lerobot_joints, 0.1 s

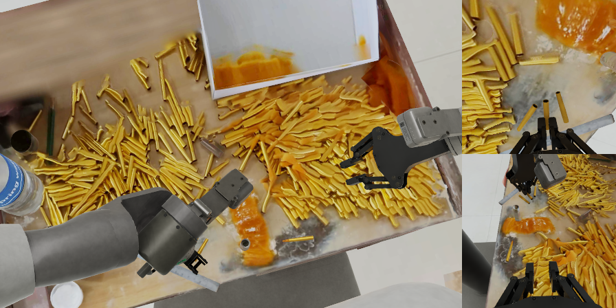R joints -4 63 -28 -99 27 -10 59, 269 -156 123, -1 87 -50, 100 2 0, 19. L joints -73 32 119 -111 -110 49 42, 238 109 8, -1 -1 -100, -87 -50 1, 4. Camera 152 57 993, 21 -6 -98, -28 -96 0
{"right_j1.pos": -4.0, "right_j2.pos": 63.1, "right_j3.pos": -27.8, "right_j4.pos": -98.5, "right_j5.pos": 27.0, "right_j6.pos": -10.4, "right_j7.pos": 58.9, "right_grip.pos": 26, "left_j1.pos": -73.1, "left_j2.pos": 32.3, "left_j3.pos": 119.4, "left_j4.pos": -110.8, "left_j5.pos": -110.1, "left_j6.pos": 49.5, "left_j7.pos": 41.7, "left_grip.pos": 6}

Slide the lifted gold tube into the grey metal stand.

{"right_j1.pos": -4.0, "right_j2.pos": 63.1, "right_j3.pos": -27.8, "right_j4.pos": -98.5, "right_j5.pos": 27.0, "right_j6.pos": -10.4, "right_j7.pos": 58.9, "right_grip.pos": 25, "left_j1.pos": -74.5, "left_j2.pos": 32.5, "left_j3.pos": 118.9, "left_j4.pos": -112.2, "left_j5.pos": -112.7, "left_j6.pos": 50.1, "left_j7.pos": 43.4, "left_grip.pos": 0}
